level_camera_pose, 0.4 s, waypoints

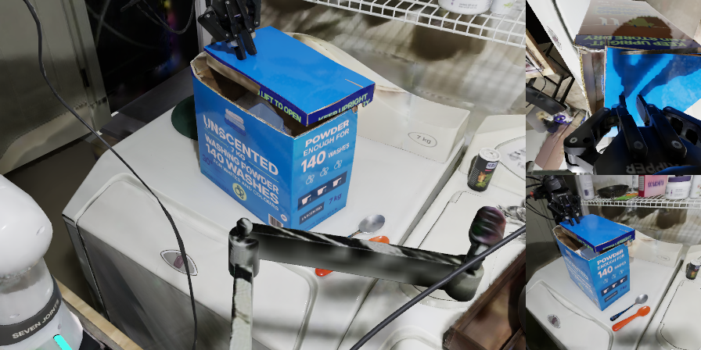R -31 410 846, 35 87 -34, 73 -2 68, 19. Camera 706, 0 64 77, 100 0 0
R492602462535587466573498568019

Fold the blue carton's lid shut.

R490590458532588466574500568060
